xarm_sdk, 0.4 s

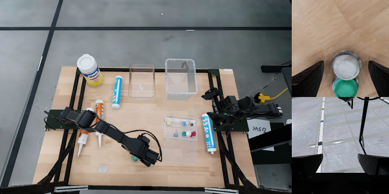R -13 -258 326, -5 85 53, -99 -13 10, 80. L -194 52 15, 0 0 -100, -58 -82 0, 55. Camera -289 9 1040, 40 0 -92, 1 -100 0
right.set_servo_cartesian([-12.8, -257.7, 326.2, 11.1, 57.4, 106.6])
right.set_gripper_position(850)
left.set_servo_cartesian([-194.0, 52.5, 15.2, 180.0, 0.0, -35.2])
left.set_gripper_position(585)

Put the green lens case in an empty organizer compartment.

right.set_servo_cartesian([-12.9, -257.8, 326.2, 11.1, 57.3, 106.6])
left.set_servo_cartesian([-195.1, 52.8, 14.0, 179.9, 0.0, -35.4])
left.set_gripper_position(0)
